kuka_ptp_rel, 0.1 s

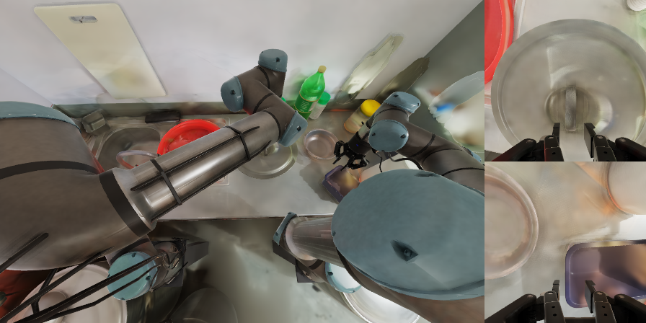R joints 51 -91 120 -105 -93 201, 363 -445 132, -23 10 -97, -84 -52 14, 36. L joints 39 -69 84 -100 -101 114, 444 -114 205, -20 -5 -98, 26 -96 -1, 34. Camera 102 -9 776, 41 -1 -91, -2 -100 0

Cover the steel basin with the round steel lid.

R: GRIP(35.6)
L: PTP_REL {A1 0.00, A2 -0.10, A3 -0.37, A4 0.48, A5 0.00, A6 0.00}
L: GRIP(34.2)
